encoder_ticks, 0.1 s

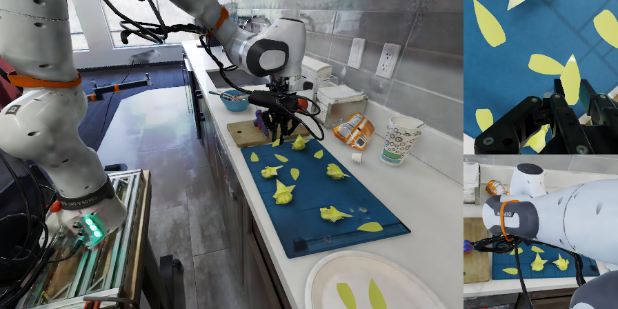R joints 1 15 7 -119 -2 134 -31, 575 78 69, -1 1 -100, -63 78 1, 24. Camera 289 -535 451, 17 82 -55, 97 -22 -4
2059,2216,2124,691,2030,3575,1695,24

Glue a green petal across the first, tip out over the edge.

2064,2204,2152,670,2012,3585,1574,0
